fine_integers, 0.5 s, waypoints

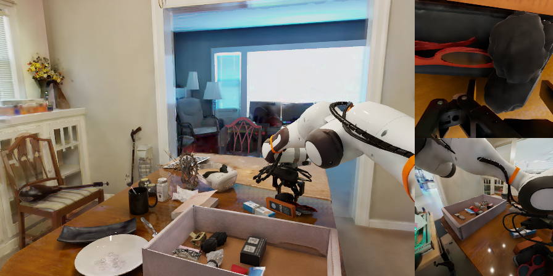R 448 -673 24, 3 -11 -99, 97 -24 5, 77. Camera 197 548 539, 47 -86 -19, -88 -48 -1
44805,-67309,2406,23906,18705,-749,7659

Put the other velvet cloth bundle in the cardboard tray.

44725,-67215,2617,23846,18820,-735,7624
